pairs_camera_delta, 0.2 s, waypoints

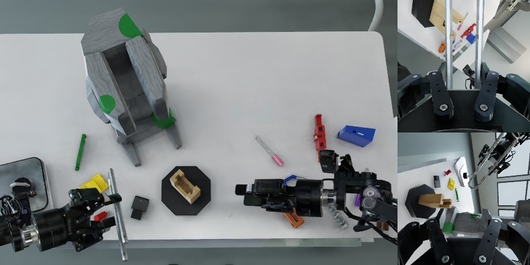R 94 134 941, -93 1 36, -33 -44 -83, 67. L -173 162 930, 85 -19 50, 8 -88 -47, 54. Camera 1183, 0 -28 -96

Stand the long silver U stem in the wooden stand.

R: position x=+114 y=-34 z=+4 rotation rx=+16.4 ry=+17.9 rz=-3.0 grip=+1 | L: position x=+0 y=+0 z=+0 rotation rx=+0.3 ry=+0.1 rz=+0.3 grip=-41
